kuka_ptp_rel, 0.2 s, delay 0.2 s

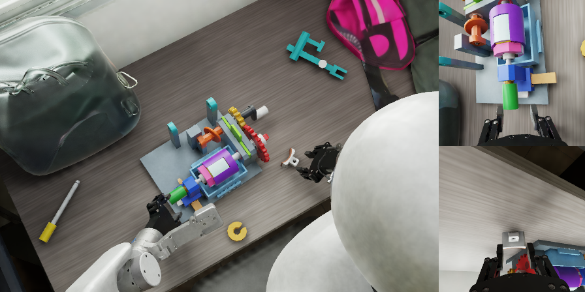R joints 51 60 -117 -120 -102 -6 43, 254 -153 57, 45 24 -86, -48 88 0, 35. L joints -52 69 109 -113 -11 13 3, 313 160 91, 44 -48 -76, -87 -4 -49, 40. Camera 52 198 1220, 27 -16 -95, -51 -86 0

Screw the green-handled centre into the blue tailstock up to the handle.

R: GRIP(34.9)
L: PTP_REL {A1 0.15, A2 -2.14, A3 -5.94, A4 4.15, A5 -4.99, A6 1.25, A7 -12.23}
L: GRIP(40.5)
